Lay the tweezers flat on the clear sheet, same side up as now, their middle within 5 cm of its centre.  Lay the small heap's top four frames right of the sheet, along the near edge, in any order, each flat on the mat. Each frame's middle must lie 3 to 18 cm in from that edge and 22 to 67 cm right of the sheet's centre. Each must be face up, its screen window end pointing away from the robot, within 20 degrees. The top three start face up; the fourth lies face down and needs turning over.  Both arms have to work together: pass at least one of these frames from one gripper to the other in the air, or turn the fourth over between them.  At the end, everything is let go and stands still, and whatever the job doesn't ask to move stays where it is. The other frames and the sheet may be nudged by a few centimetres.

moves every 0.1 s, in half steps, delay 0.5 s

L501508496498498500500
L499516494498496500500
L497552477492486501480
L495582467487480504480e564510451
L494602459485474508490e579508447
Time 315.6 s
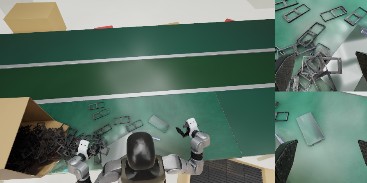C555 R567734350459558571589507546082e576732289 L433735318527559576595495470082e440731254

L496602461485476508500
L498572473491484507500
L496546483493492507500
L499520494497498506500
L498508498
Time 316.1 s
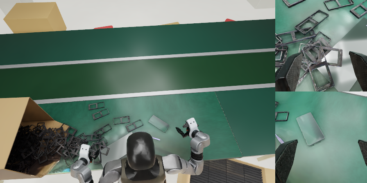C555 R567734350459558571589507546082e576732289 L432746312520564574598491481064e447733249

hold
hold
hold
hold
hold
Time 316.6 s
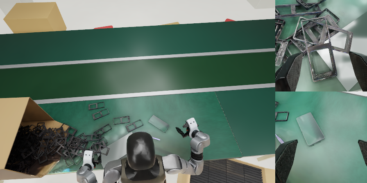C555 R567734350459558571589507546082e576732289 L432759308511568572599492492063e458734244

hold
hold
L499504506498494502500
L497508510496486501500
L493522519492470503500
L490532525489458504500
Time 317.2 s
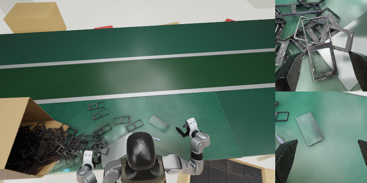C555 R567734350459558571589507546082e576732289 L432759307511569572599493492063e458734244

L495544519490468502500
Re510490487 L497552508492480501500
Re510488485 L500546500494492499500
R496496499 L502534502
R498494502 L501520504
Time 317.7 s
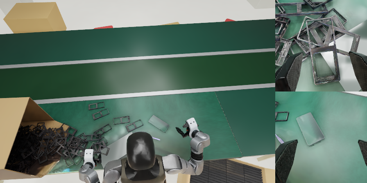C555 R567734350459558571589507546082e576731289 L431761310501570571600495503063e458736246

R502498502 L502516502
L502510500
L502506500
hold
Re505492491
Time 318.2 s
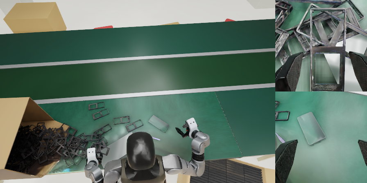C555 R566735350458558570588508546082e577730287 L430769312492574567599497516063e461740249

Re505492493 L502502502500500498477
L504502503500500498477
L502502502500500498487
L502500502500500498490
L504500501500500498490
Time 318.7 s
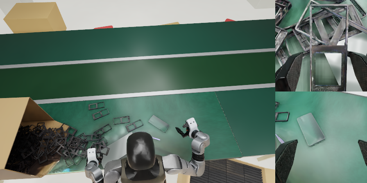C555 R566735350459558571589508546082e577730287 L430771312492574567599497516063e461740249

L502500500500500500490
R492500501500496498500 L504488503502506500490
R484502500501490496500 L507478505502510500490
R443508504500468486500 L518448513504526503490
R408514505499448478500 L528426518506538503490
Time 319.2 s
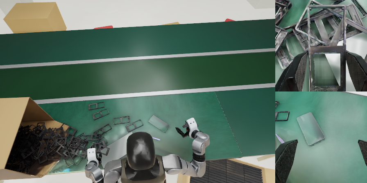C555 R566735350459558570589508546082e578729287 L430771312492574567599497516051e461740249

R370522507498428469500 L557436537505554505490
R352530504497416465500 L581460552508564503490
R342536503495410463489 L611482571508580503490
R342540499493410463489 L628490580508592503490e422488563
R349546498491416462494 L635498583507596505490e417488593
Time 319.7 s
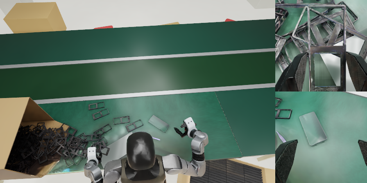C555 R561735351455559566584503554082e578728289 L432766313498573568600497506051e458739250

R359550495489418462500 L636504579506596503490
R398546495491438466500 L634506576506594503490
R432540498494456473500 L633508572503594505490
R468526499496478485500 L624512567501590506490
R485510504501492494500 L610516563501584508490
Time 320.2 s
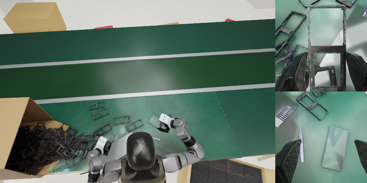C555 R528738354439572533533485593072e576721307 L451758328533569564587504451051e443736260

R497500506 L574518543499560508490
R495492505 L547514527499540506490
R497492506 L516506515499518504490
R497492506 L504496513504508503490
R497492504 L499490510
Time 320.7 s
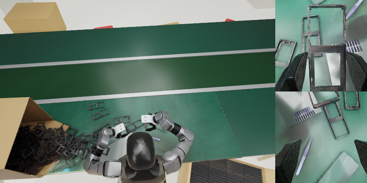C555 R510745353446584506492488599072e566716324 L481756348567567532532512406051e435733290

R497494504 L499486510
R498496502 L498484512
L498484512
L499486510
L499490508
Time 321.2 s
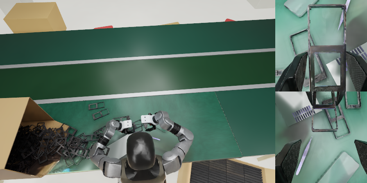C555 R509745353446584506492488599072e565716324 L489760352570570513509510401051e440732303

L497494506
L498498502
L500500502
hold
hold
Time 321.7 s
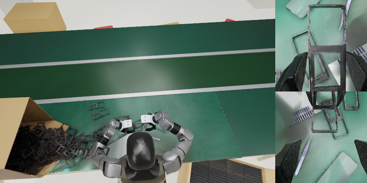C555 R509744354446584507492487599072e565715325 L489759352571569514508512401051e440732304

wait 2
R498502502
R496506501
R490520502
R481536503
R475550502
R473558504
R479550503
R486540502501500496500
